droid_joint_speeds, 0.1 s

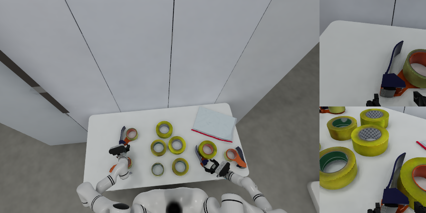R joints -21 73 -118 -93 -71 -28 97, 236 -291 64, 50 42 -75, 65 -76 1, 59. L joints -21 -83 143 98 -2 -59 -90, 408 315 73, 62 17 -76, 27 -96 0, 61. Camera 59 47 1397, 45 -2 -90, -8 -100 -2

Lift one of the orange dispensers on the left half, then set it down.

[-0.22, -0.17, 0.23, -0.36, 0.19, 0.10, 0.16, 0.05, -0.15, -0.17, 0.01, -0.61, -0.03, 0.40, 0.03, 0.00]
